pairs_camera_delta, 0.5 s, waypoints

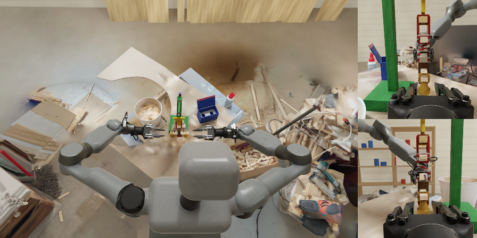R 95 87 1323, -100 4 8, 0 -89 46, 37. L -96 84 1322, 99 10 14, -2 89 -46, 36. Camera 1295, -1 -47 -88

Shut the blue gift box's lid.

R: position x=+10 y=-3 z=+1 rotation rx=+0.0 ry=+0.4 rz=+0.7 grip=+1 | L: position x=-8 y=-4 z=+0 rotation rx=+0.4 ry=-0.3 rz=-0.4 grip=+1
